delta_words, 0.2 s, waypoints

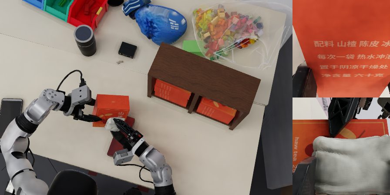R -95 1228 281, -76 -3 65, 25 -94 25, 57. L -149 1245 330, 83 55 -8, 9 -27 -96, 49. Camera 1392, 0 96 29, 100 0 0

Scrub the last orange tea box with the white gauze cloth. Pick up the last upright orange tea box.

R left 2 up 1 tipaway 0 close 40 L right 2 up 2 away 2 tipnear 1 close 43
